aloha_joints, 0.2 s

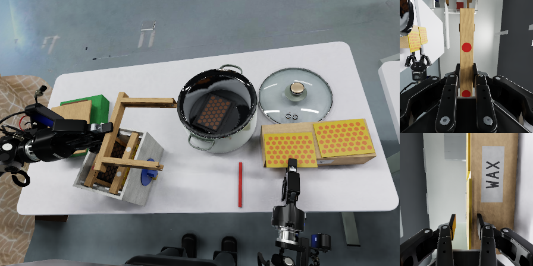R joints -22 -10 64 79 -54 -18 42, 349 -309 84, 99 -11 -3, -3 0 -100, 37. L joints -51 52 -9 -90 37 -38 -44, 338 89 318, 21 -97 8, 0 8 100, 21. Camera 166 -195 726, 38 20 -90, 10 -98 -18
[-0.883, 0.905, -0.161, -1.575, 0.643, -0.671, -0.772, 0.24, -0.378, -0.182, 1.109, 1.374, -0.940, -0.315, 0.730, 0.42]

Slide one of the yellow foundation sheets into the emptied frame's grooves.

[-0.883, 0.905, -0.161, -1.575, 0.643, -0.671, -0.772, 0.00, -0.384, -0.166, 1.123, 1.367, -0.957, -0.304, 0.728, 0.00]
